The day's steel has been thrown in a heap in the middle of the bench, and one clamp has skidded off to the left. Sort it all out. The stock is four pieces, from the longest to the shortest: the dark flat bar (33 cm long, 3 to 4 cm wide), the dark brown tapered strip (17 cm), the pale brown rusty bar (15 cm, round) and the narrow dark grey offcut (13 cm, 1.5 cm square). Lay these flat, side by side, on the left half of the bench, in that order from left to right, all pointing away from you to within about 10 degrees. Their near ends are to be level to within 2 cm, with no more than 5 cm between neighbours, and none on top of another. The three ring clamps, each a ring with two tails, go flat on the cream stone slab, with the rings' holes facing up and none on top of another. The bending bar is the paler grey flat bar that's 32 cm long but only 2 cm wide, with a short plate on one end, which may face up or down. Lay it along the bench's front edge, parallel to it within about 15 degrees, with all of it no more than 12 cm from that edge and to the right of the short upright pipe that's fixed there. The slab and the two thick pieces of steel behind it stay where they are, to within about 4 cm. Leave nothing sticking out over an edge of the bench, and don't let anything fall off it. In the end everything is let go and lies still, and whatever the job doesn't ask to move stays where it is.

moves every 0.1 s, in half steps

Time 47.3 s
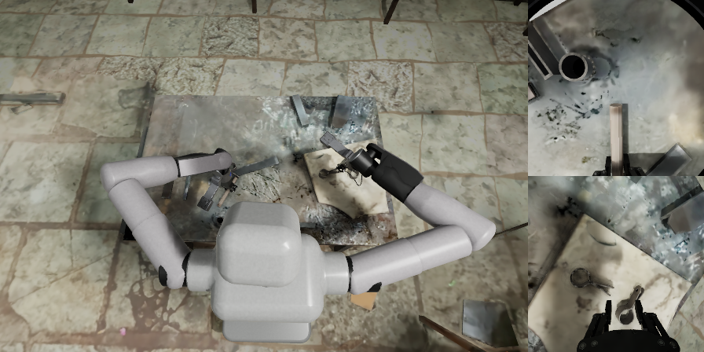C567 R581755369505590543571467562033e626671282 L463784350500600500412500547017e405673318

L500504500500500500490
L499502498500500500490
L498492497
L497482495
L498458497
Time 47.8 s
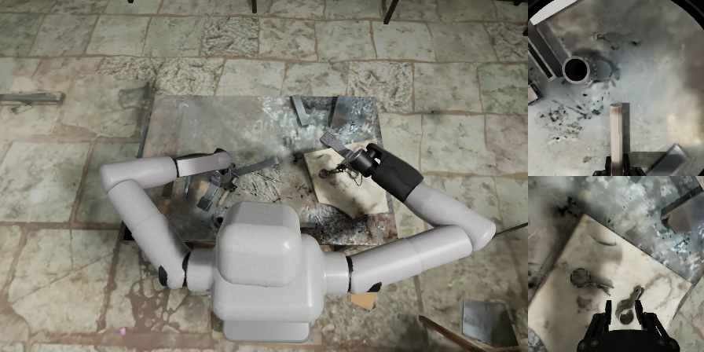C567 R581755369505590543571467562033e626671282 L462781349500600500412500547017e404673317

L498442497
L498450501
L499464503
L499480503
L499492503
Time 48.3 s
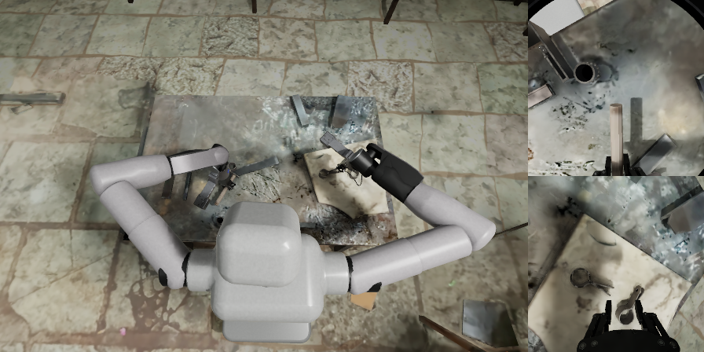C567 R581755369505590543571467562033e626671282 L462773348500600500412500547017e402668315

hold
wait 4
L484496505
L466496510500496500490
L428496518500488500490
L395496526500484500490
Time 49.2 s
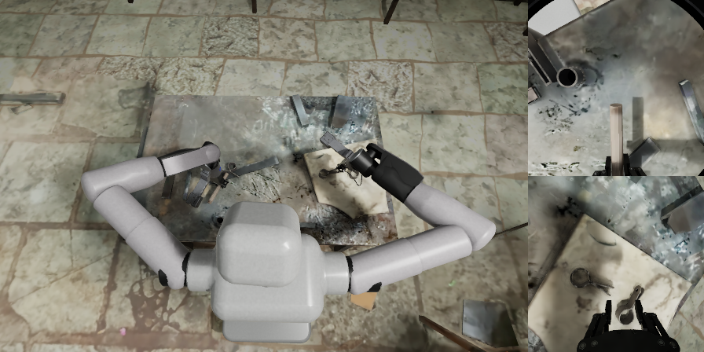C567 R581755369505590543571467562033e626671282 L455772350500600500411500545017e398668311

L369502531500474500490
L363508532500468500490
R486502500 L359514533500464500490
R469504501501504502500 L359518530500462500490
R431508500502508506500 L381524526500468500490
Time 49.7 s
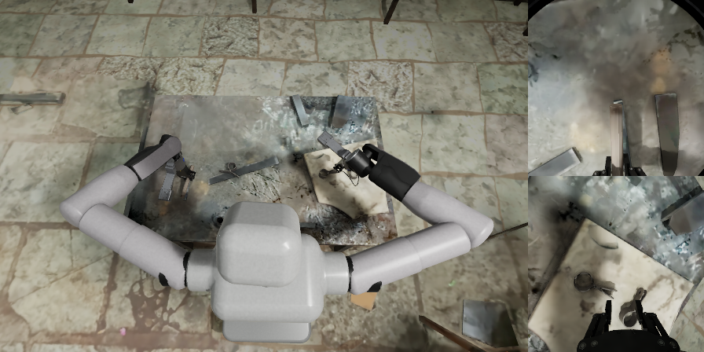C567 R577755370505590543574468559033e624671285 L417774359500600501402500517017e387673297

R401510498500510512500 L406530521500474500490
R375514499500510512504 L451538509497486499490
R366514500500512512500e442496593 L479544502498494501490
R356516496499512513505 L500534500
R359516500500514514500 L502522499
